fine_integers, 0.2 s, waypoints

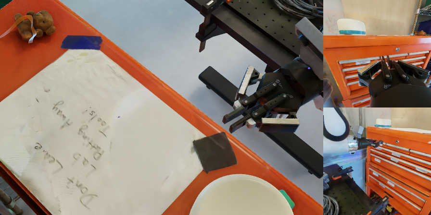R 580 151 243, 98 -17 -2, -17 -98 1, 15. Camera 871 305 874, -31 -35 -88, -75 67 0
58047,15118,24288,21538,-1814,21043,1454

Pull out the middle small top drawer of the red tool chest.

58831,14237,23032,21573,-1836,21096,857
